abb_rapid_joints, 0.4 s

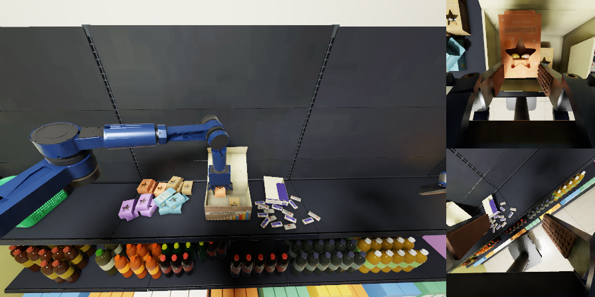R joints 98 -52 -153 -61 -146 -89, 246 -509 373, 55 -1 -83, -52 -78 -34, 75. L joints -12 87 -54 88 -76 112, 491 12 134, 26 0 -97, 0 -100 0, 45. Torso joints 328. Base. Camera 14 -2 668, 85 0 -53, 0 -100 0
T_ROB_R: MoveAbsJ [97.8,-51.7,-153.3,-61.0,-146.5,-89.2], vmax, fine, tool0;
T_ROB_R: g_MoveTo 75.4;
T_ROB_L: MoveAbsJ [-11.7,87.1,-53.7,87.9,-75.9,111.6], vmax, fine, tool0;
T_ROB_L: g_MoveTo 44.5;
Set_torso [328.1];
Set_base [0.0,0.0,0.0];

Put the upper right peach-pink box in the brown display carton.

T_ROB_L: MoveAbsJ [-9.8,87.6,-54.4,91.2,-74.1,110.1], vmax, fine, tool0;
T_ROB_L: g_MoveTo 40.4;
